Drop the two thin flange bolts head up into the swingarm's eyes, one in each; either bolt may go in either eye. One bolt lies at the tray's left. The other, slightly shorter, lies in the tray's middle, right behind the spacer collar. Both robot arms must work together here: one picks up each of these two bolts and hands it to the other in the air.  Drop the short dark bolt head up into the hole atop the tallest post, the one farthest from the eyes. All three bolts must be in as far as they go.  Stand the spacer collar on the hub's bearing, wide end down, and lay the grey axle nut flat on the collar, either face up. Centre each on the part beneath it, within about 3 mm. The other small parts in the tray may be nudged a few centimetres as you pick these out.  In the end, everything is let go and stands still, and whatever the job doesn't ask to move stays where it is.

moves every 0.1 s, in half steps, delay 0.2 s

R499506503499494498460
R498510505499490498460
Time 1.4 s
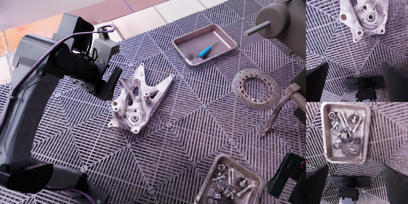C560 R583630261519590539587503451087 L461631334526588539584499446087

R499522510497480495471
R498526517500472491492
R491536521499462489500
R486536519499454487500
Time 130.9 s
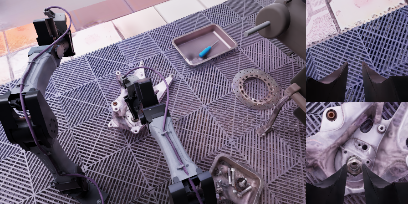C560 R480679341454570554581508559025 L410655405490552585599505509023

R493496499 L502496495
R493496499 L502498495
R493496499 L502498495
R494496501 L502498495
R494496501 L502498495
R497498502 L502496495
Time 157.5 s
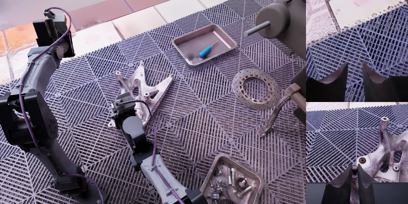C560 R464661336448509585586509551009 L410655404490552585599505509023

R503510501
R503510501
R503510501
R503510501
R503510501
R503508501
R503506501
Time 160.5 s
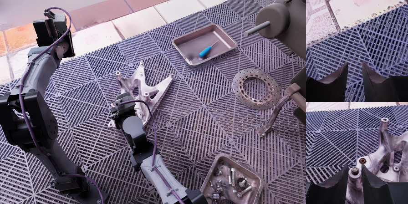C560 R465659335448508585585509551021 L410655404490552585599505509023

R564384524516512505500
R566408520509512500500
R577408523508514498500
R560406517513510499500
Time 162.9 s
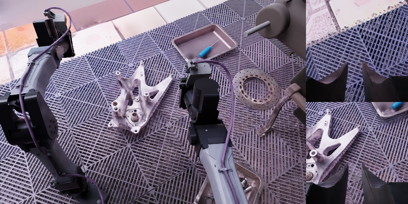C560 R529640342489537592599503511021 L410655404490552585599505509023

R516480487502500499500
R510484490503498498500
R509490488502498499500
R509498488499498498500
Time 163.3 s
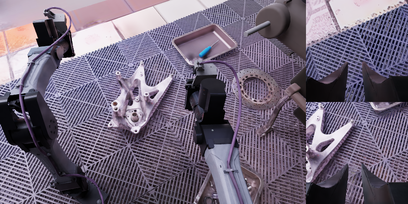C560 R533642341492541591600502508021 L410655404490552585599505509023

R509504488
R509508488496498497500
R509512488
R509514488496500497500
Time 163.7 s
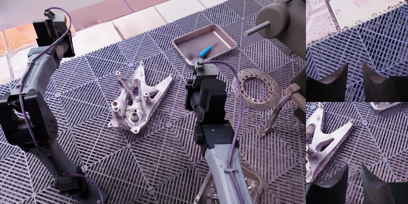C560 R533642341491542591600502508021 L410655404490552585599505509023

R508516489
R509510491
R509504491
R508500493
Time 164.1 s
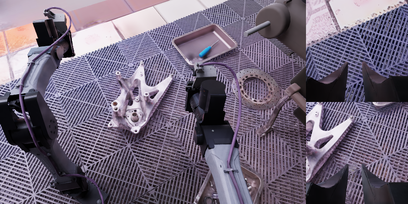C560 R533645340491543590600502508021 L410655404490552585599505509023

R508500493
R508498493
R508498493
R508498493
R508498493
R508498493
R508496493
R507492496
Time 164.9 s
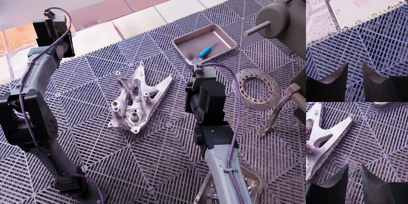C560 R533646340491544589600502508021 L410655404490552585599505509023

R503488496
R501486497
R501486497
R501486497
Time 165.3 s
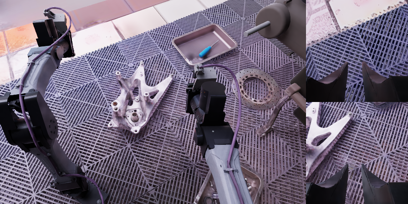C560 R534647340492545589600502508021 L410655404490552585599505509023

R501486497
R501486497
R501486497
R501488497
R501488497
R499492498
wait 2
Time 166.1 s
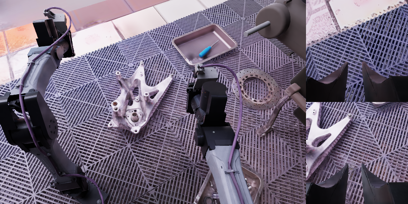C560 R534645339492544589600501508021 L410655404490552585599505509023

hold
hold
hold
hold
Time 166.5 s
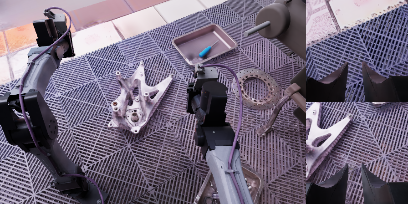C560 R534645339492544590600501508021 L410655404490552585599505509023

done
